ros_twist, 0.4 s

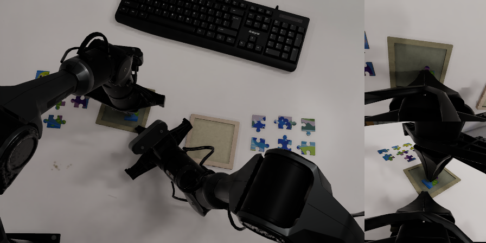R 270 95 14, 62 61 -50, 70 -72 0, 0. L 324 125 16, 2 -1 -100, -10 -100 0, 0. Camera 7 -9 852, 33 2 -94, 3 -100 -1

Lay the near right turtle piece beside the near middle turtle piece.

right_twist: {linear: {x: 0.000, y: 0.000, z: 0.000}, angular: {x: 0.00, y: 0.00, z: 0.00}}
right_gripper: {position: 0.000}
left_twist: {linear: {x: -0.006, y: -0.010, z: 0.025}, angular: {x: 0.00, y: 0.00, z: 0.00}}
left_gripper: {position: 0.000}
